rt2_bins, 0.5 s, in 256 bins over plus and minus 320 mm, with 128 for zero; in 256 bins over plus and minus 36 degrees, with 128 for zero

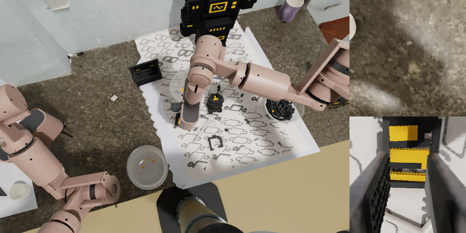R 434 -35 72, 3 5 -100, 93 -36 1, 22. L 424 407 122, 0 -2 -100, 66 -75 1, 82. Camera 214 64 833, 29 -7 -96, -25 -97 0

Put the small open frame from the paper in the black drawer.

0 100 102 124 121 130 176 190 128 128 128 128 128 128 1
